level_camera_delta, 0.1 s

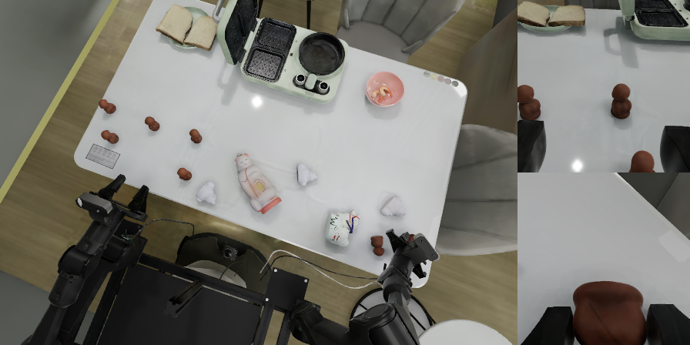R 483 908 -32, 60 68 42, 57 0 -82, 36. L -339 743 126, 35 31 89, 93 0 -37, 56. Camera 944, 0 98 21, 100 0 0

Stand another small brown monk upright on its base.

R497488502499498499464 L500500500500500500501
